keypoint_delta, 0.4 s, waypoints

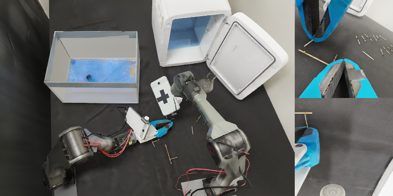R 128 945 323, -10 99 7, -33 -10 94, 1. L 119 949 234, 83 38 42, 55 -40 -73, 0. Camera 968, 1 93 36, 100 -1 0

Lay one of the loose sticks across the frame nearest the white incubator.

R495508501500500500502502491
